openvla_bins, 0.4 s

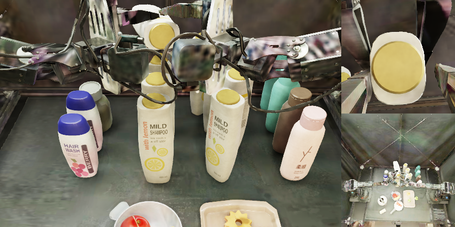R -8 -132 534, -78 -30 54, 0 -88 -48, 52. L -27 -142 563, 76 -35 55, -6 -88 -48, 39. Camera 577, -1 -75 -66

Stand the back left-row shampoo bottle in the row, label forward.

149 130 128 128 128 128 254 120 133 131 111 119 126 0
